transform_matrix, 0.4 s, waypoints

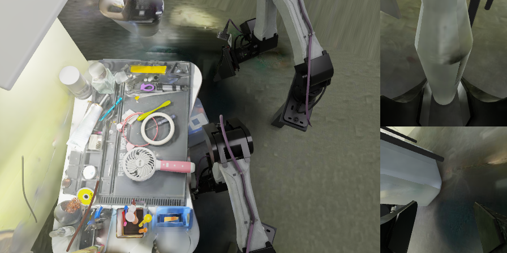R 284 -307 -167, 75 61 -27, 18 -58 -79, 82. L 266 151 -207, 82 54 -19, 56 -83 2, 36. Camera 189 193 814, 11 -27 -96, -93 -37 0
right matrix: 0.639 0.182 0.747 0.284 -0.544 -0.580 0.606 -0.307 0.543 -0.794 -0.272 -0.167; gripper: 0.082
left matrix: 0.151 0.558 0.816 0.266 0.122 -0.830 0.544 0.151 0.981 0.017 -0.193 -0.207; gripper: 0.036

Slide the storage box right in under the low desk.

right matrix: 0.639 0.182 0.747 0.284 -0.544 -0.580 0.606 -0.307 0.544 -0.794 -0.271 -0.167; gripper: 0.083
left matrix: 0.164 0.558 0.814 0.264 0.112 -0.830 0.547 0.154 0.980 0.002 -0.198 -0.213; gripper: 0.082
